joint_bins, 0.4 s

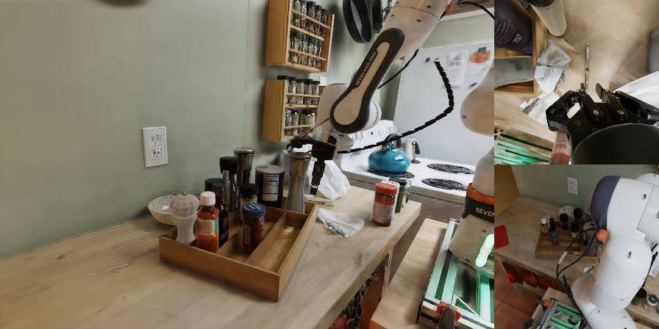R joints -34 5 34 -155 -3 166 157, 437 6 52, 11 3 -99, 41 -91 2, 33. Camera 59 753 327, 66 -71 -24, -73 -69 3

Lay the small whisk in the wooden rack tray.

159 136 98 130 130 136 126 96
